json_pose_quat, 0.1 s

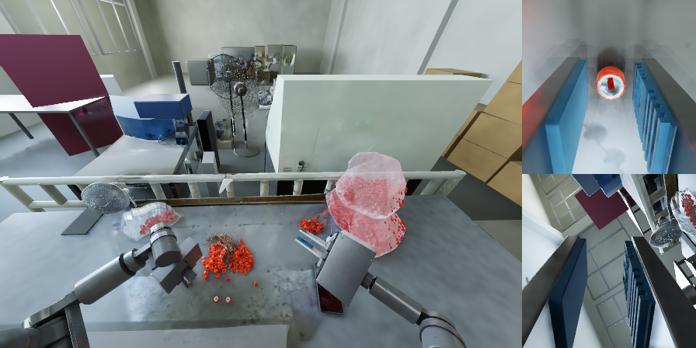R 352 -121 276, 69 73 -6, -45 36 -81, 18. L 335 264 23, 1 0 -100, -87 50 0, 22. Base. Camera 55 -1 727, 80 0 -61, 1 -100 0
{"right": {"position": [0.352, -0.121, 0.276], "rotation": [0.685, -0.561, 0.462, -0.048], "gripper": 0.018}, "left": {"position": [0.335, 0.264, 0.023], "rotation": [0.002, -0.501, 0.865, -0.001], "gripper": 0.022}, "base": [0.000, 0.000, 0.000]}

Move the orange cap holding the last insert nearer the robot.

{"right": {"rotation": [0.686, -0.561, 0.462, -0.047], "gripper": 0.019}, "left": {"position": [0.335, 0.263, 0.022], "gripper": 0.021}, "base": [0.000, 0.000, -0.001]}
